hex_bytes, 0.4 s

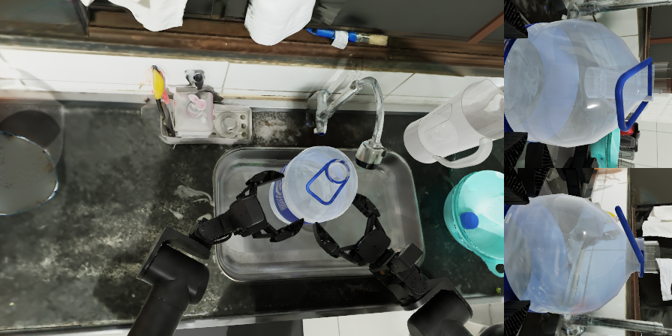R 334 783 131, -65 16 74, 75 0 66, 104. L 255 791 149, 89 24 38, 40 -1 -92, 103. Camera 865, 18 95 26, 98 -19 0

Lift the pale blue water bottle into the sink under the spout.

7D48C87677FE8047FF11581E8588F28077F780D129
